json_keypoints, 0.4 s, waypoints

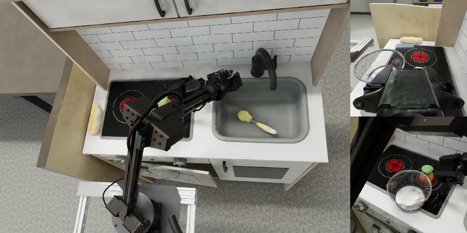R 288 -78 82, -12 94 -31, 99 13 -1, 50. Camera -9 -250 737, 35 23 -91, 6 -97 -23
{"arm": {"points": [302.7, -191.7, 119.2, 253.0, -83.0, 82.7, 322.8, -74.0, 82.2]}}

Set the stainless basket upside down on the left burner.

{"arm": {"points": [228.1, -169.9, 200.3, 205.3, -67.8, 137.0, 252.8, -69.1, 135.6]}}
